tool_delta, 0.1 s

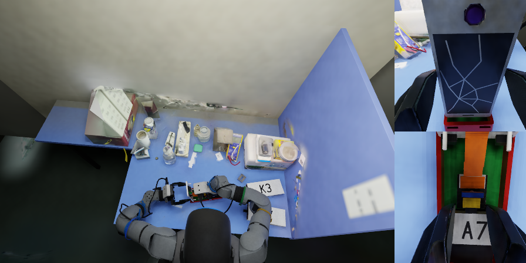R 58 995 221, -31 95 -5, -14 1 99, 29. L -30 924 210, 99 -1 14, 14 1 -99, 64. Camera 1026, 1 87 50, 100 -2 0

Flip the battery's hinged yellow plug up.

R499500505500498500501 L498501499500499499488
